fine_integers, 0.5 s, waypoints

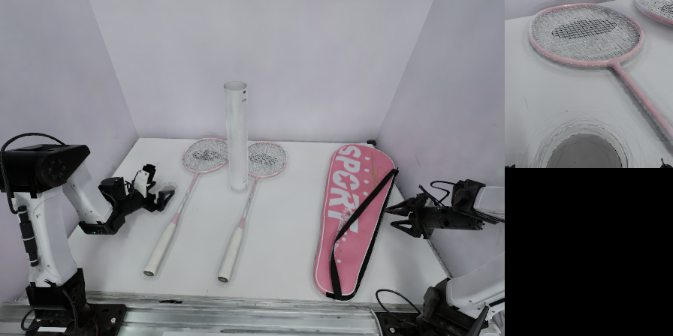R 282 -412 75, 50 56 -66, 44 49 75, 45. L 410 330 39, 84 -43 -33, -46 -89 -2, 87. Camera -177 1 658, 75 1 -66, 3 -100 1
28177,-41243,7474,9333,24494,11115,4534,40969,32958,3865,23000,-5731,16431,8718

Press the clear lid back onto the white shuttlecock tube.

28186,-41244,7497,9334,24483,11128,4492,43659,32210,1373,23374,-5148,16184,8282
